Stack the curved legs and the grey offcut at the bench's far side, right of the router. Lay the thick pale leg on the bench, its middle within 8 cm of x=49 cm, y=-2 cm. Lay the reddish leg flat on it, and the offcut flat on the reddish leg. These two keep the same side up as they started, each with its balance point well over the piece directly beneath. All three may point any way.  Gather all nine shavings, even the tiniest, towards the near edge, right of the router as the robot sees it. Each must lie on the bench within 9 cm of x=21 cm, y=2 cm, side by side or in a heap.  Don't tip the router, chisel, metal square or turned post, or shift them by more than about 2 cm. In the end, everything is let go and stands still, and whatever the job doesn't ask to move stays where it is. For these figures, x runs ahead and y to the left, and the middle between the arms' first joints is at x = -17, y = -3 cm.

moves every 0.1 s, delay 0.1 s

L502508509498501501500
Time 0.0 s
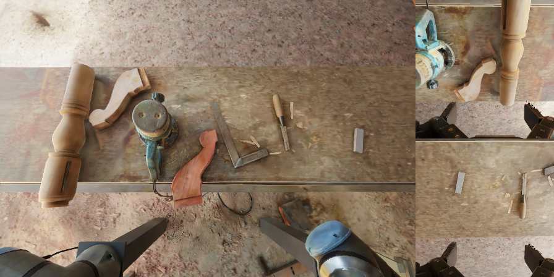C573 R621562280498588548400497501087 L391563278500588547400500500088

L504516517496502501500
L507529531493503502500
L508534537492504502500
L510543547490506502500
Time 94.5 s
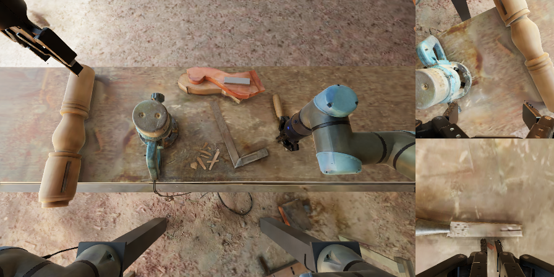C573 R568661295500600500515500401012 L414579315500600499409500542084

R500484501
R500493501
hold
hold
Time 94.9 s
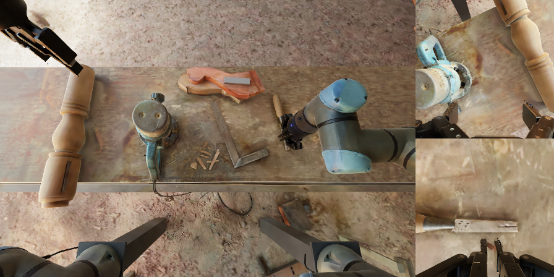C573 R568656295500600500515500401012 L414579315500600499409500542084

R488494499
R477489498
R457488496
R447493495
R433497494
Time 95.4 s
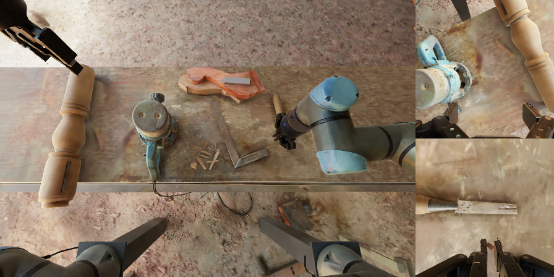C573 R559653294500600500515500401012 L414579315500600499409500542084

R428499494
R424500494
R425500493
R425501493
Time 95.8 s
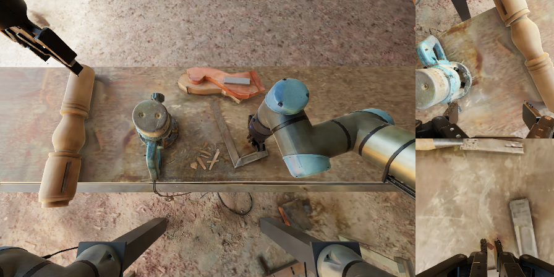C573 R533652292500600500515500401012 L414579315500600499409500542084

R425502493
R426505493
R427507493
R437511494
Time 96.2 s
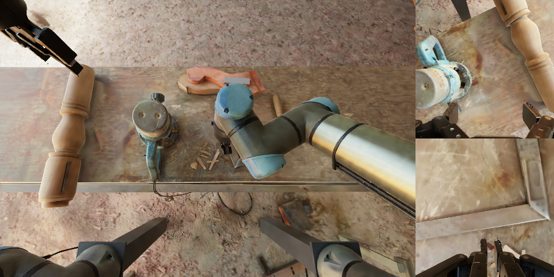C573 R506653290500600500515500401012 L414579315500600499409500542084

R445514495
R465518496
R477520497
R492518498
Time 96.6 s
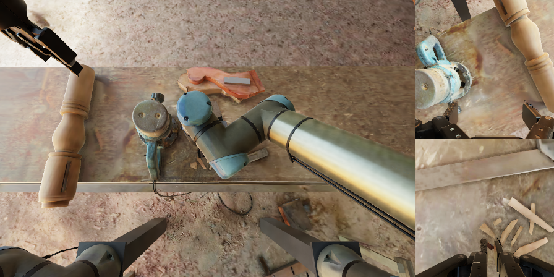C573 R489658288500600500515500401012 L414579315500600499409500542084

R495514499
R499508499500499500514
R500504499500499500513
R500501499500500500513
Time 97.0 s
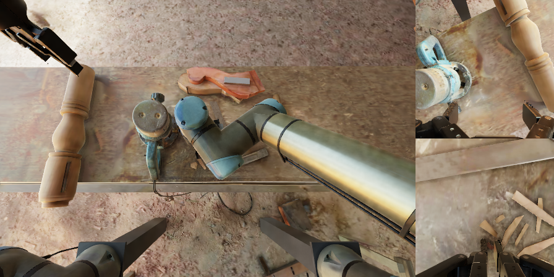C573 R487662288500600500516500401017 L414579315500600499409500542084

hold
hold
hold
hold
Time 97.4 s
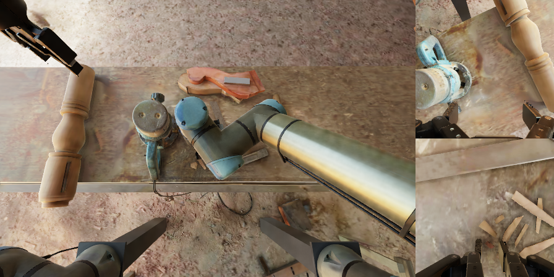C573 R487662288500600500515500401025 L414579315500600499409500542084

R500490500
R500479500
R504463499
R507456498
R519447496
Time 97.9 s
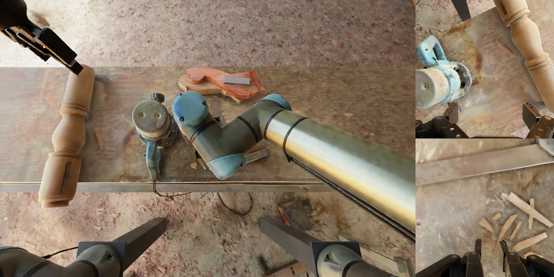C573 R488654287500600500515500401025 L414579315500600499409500542084

R528444495
R541445491500500500529
R546450489500500500529
R548459488500500500540
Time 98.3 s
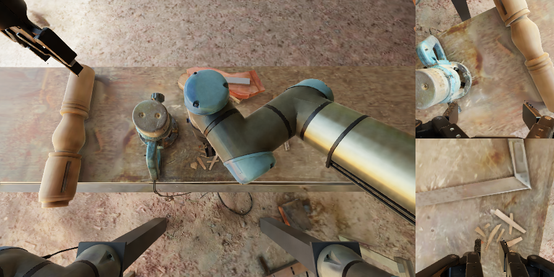C573 R500633284500600500516500401040 L414579315500600499409500542084

R547465489500500500540
R540474490499500500534
R534478492500500500520
R519488495500500500507
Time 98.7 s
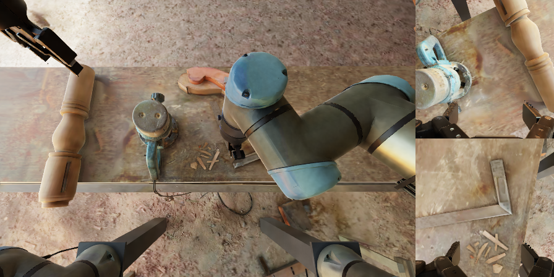C573 R514623281500600500516500401084 L414579315500600499409500542084

R509495498
hold
hold
hold
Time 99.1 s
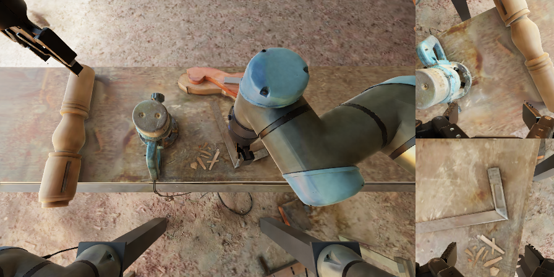C573 R517621280500600500516500401088 L414579315500600499409500542084

hold
hold
hold
hold
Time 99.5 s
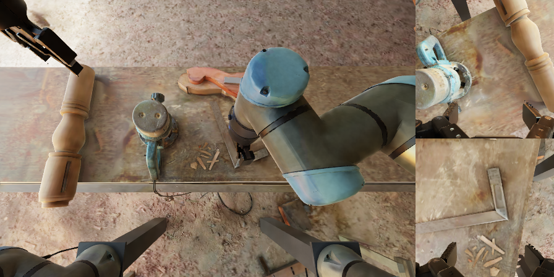C573 R517621281500600500516500401088 L414579315500600499409500542084

hold
hold
hold
hold
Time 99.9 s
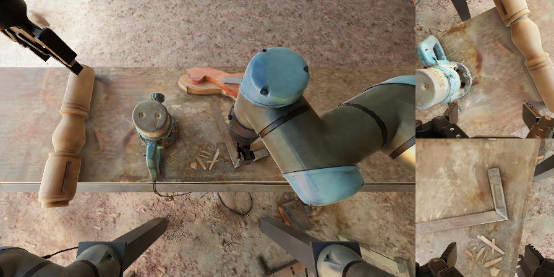C573 R517621281500600500516500401088 L414579315500600499409500542084

hold
hold
hold
hold
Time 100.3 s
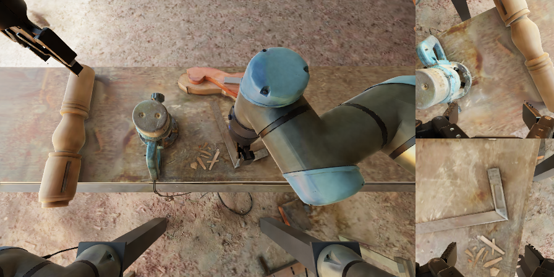C573 R517621281500600500516500401088 L414579315500600499409500542084

done
